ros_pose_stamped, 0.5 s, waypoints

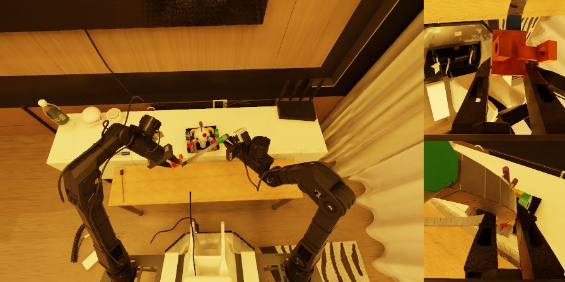R 412 -71 244, 73 61 -31, 59 -79 -17, 17. L 310 128 243, -11 -56 -82, 25 -81 53, 29. Camera 34 -14 982, 45 0 -89, -1 -100 0
right_pose: {position: {x: 0.4122, y: -0.0707, z: 0.2438}, orientation: {x: -0.783, y: -0.207, z: -0.532, w: 0.246}}
right_gripper: {position: 0.0166}
left_pose: {position: {x: 0.3100, y: 0.1276, z: 0.2431}, orientation: {x: 0.948, y: 0.104, z: -0.090, w: 0.287}}
left_gripper: {position: 0.0293}

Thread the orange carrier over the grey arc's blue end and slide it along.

right_pose: {position: {x: 0.4124, y: -0.0704, z: 0.2443}, orientation: {x: -0.783, y: -0.202, z: -0.533, w: 0.248}}
right_gripper: {position: 0.0000}
left_pose: {position: {x: 0.2984, y: 0.1231, z: 0.2516}, orientation: {x: 0.943, y: 0.101, z: -0.109, w: 0.298}}
left_gripper: {position: 0.0000}
